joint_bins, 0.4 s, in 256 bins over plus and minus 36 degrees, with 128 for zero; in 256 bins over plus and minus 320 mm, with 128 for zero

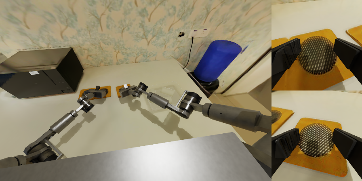R joints 151 -105 -105 -34 -9 37 35, 676 26 36, 75 29 -60, 36 -93 0, 72. L joints 59 100 -75 -65 18 41 -40, 695 235 36, 78 -19 -60, -23 -97 0, 72. Base. Head -8 49. Camera 86 -9 682, 65 -8 -75, -13 -99 -1

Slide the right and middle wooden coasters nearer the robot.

129 126 126 139 123 118 134 254 129 124 141 138 135 119 107 255 128 128 128 128 128
